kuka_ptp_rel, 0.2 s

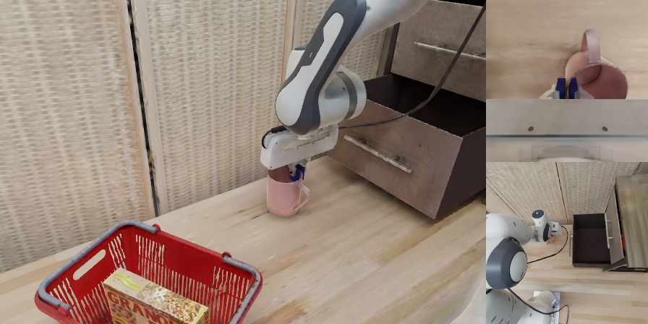R joints -5 18 3 -139 -1 158 45, 488 -13 85, 0 0 -100, 0 100 0, 4. Camera -77 514 566, 72 -47 -51, -55 -84 1

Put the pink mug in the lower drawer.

PTP_REL {A1 -0.11, A2 -1.60, A3 0.09, A4 -0.21, A5 0.22, A6 -1.39, A7 -0.26}
GRIP(0.0)
